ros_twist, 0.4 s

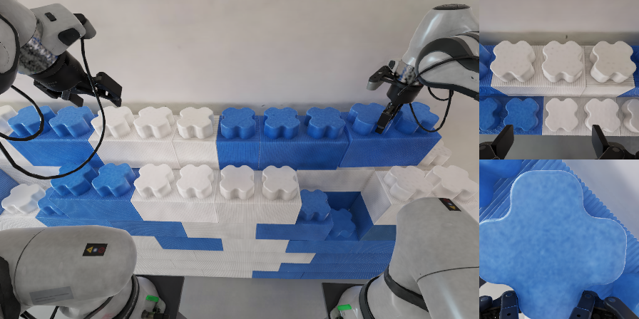R 523 -450 1087, 0 0 -100, 74 -67 0, 57. L 348 358 1287, 47 0 -88, 1 -100 0, 90. Camera -106 2 1603, 67 4 -74, 4 -100 -2

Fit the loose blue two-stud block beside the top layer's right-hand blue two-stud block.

right_twist: {linear: {x: -0.001, y: 0.001, z: -0.025}, angular: {x: 0.00, y: 0.00, z: 0.00}}
right_gripper: {position: 0.016}
left_twist: {linear: {x: 0.000, y: 0.000, z: 0.000}, angular: {x: 0.00, y: 0.00, z: 0.00}}
left_gripper: {position: 0.090}
